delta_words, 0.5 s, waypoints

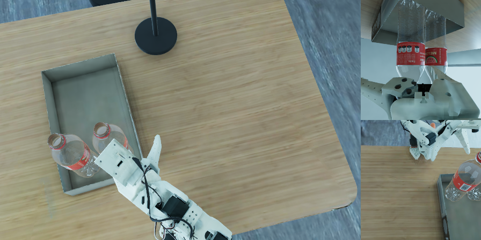R -108 628 122, -71 46 53, -60 0 -80, 96. Camera 810, 1 95 32, 100 -1 0

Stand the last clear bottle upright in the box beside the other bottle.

done
